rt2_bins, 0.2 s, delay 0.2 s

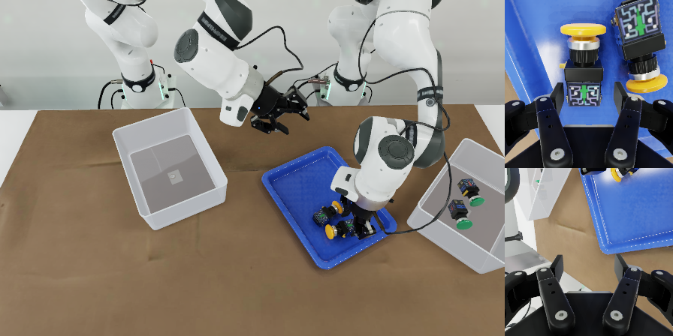R 463 116 241, -6 71 -70, 5 -70 -71, 64. L 644 273 28, -2 1 -100, -97 -24 2, 57. Camera 1035 -26 874, -57 3 -82, 3 100 2

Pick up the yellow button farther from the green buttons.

0 128 128 128 128 128 128 69 128 128 128 128 128 128 87
